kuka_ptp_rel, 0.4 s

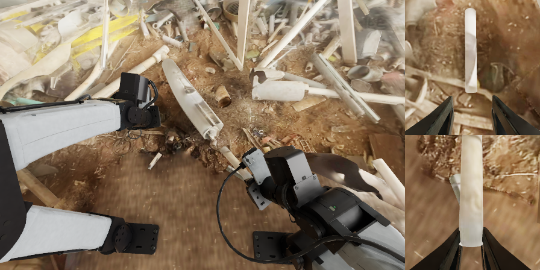R joints 28 46 20 -37 -4 -9, 165 -128 47, 37 28 -89, 62 -79 1, 24. L joints -6 93 47 -16 -9 -15, 364 217 43, 48 10 -87, 20 -98 0, 44. Camera 54 2 544, 45 4 -89, 5 -100 -1

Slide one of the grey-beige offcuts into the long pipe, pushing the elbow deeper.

R: PTP_REL {A1 -0.84, A2 4.17, A3 0.03, A4 3.99, A5 0.18, A6 -0.07}
R: GRIP(13.0)
L: GRIP(42.9)
